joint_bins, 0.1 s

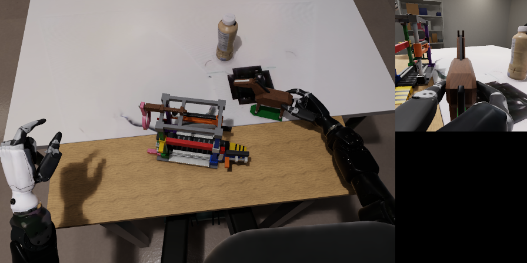R joints -40 -34 30 48 46 -9 20, 590 -235 98, 32 95 0, 95 -32 -1, 38, tips -1 88 172, -2 144 179, -14 100 120, -32 100 120, -50 102 118. L joints -7 34 17 -23 15 1 7, 420 344 322, 80 -60 1, 36 50 79, 32, tips -1 97 165, -5 146 174, 7 102 116, 26 106 115, 44 111 111. Camera 117 64 872, 44 -3 -90, -8 -100 0

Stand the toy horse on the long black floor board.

129 125 128 119 129 135 124 0 128 128 128 128 128 128 128 128 128 128 128 128 128 128 128 128 128 128 128 128 128 128 102 128 128 128 128 128 128 128 128 128 128 128 128 128 128 128
